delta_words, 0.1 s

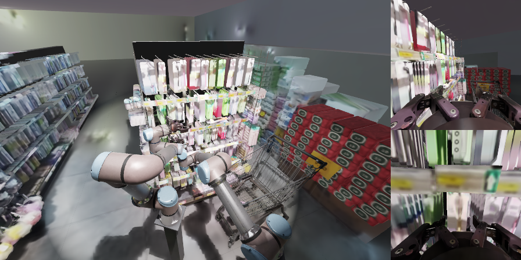R -194 829 1126, -32 23 92, 94 -1 33, 76. L -57 543 939, 77 9 63, 63 6 -78, 88. Camera 1823, 0 54 84, 100 0 0

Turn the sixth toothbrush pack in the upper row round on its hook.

R right 39 up 16 near 60 tipaway 0 close 1 L right 0 close 1
